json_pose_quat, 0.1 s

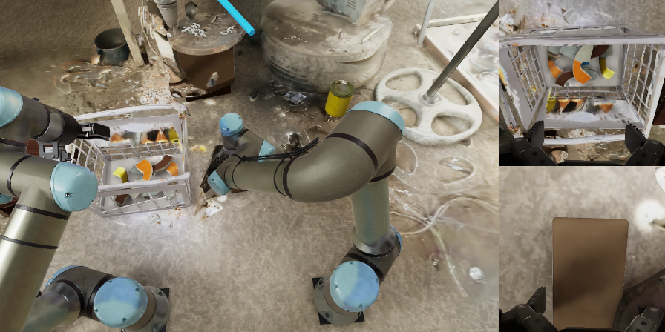R 496 -4 31, 8 1 -100, -12 99 0, 87. L 371 367 430, 50 0 -87, -1 100 0, 88. Camera -151 -43 1027, 55 -1 -83, -6 -100 -3
{"right": {"position": [0.496, -0.004, 0.031], "rotation": [0.040, -0.058, 0.997, 0.003], "gripper": 0.087}, "left": {"position": [0.371, 0.367, 0.430], "rotation": [0.257, -0.005, 0.966, 0.001], "gripper": 0.088}}

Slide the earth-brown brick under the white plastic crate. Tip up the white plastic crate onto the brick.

{"right": {"position": [0.493, -0.004, 0.065], "rotation": [0.045, -0.058, 0.997, 0.003]}}
